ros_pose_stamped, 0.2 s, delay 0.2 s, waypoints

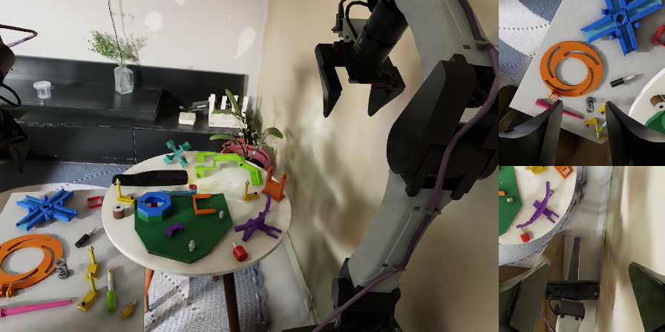R 276 -356 313, 46 0 -89, 1 -100 1, 87. L 361 278 138, 25 14 -96, 55 -83 2, 47. Camera -269 -20 560, 80 -24 -55, -21 -97 11
right_pose: {position: {x: 0.2756, y: -0.3563, z: 0.3129}, orientation: {x: 0.972, y: 0.005, z: 0.234, w: 0.003}}
right_gripper: {position: 0.0870}
left_pose: {position: {x: 0.3614, y: 0.2778, z: 0.1383}, orientation: {x: -0.948, y: -0.286, z: -0.139, w: 0.030}}
left_gripper: {position: 0.0472}

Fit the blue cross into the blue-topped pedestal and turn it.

left_pose: {position: {x: 0.3881, y: 0.2523, z: 0.0902}, orientation: {x: -0.917, y: -0.379, z: -0.114, w: 0.040}}
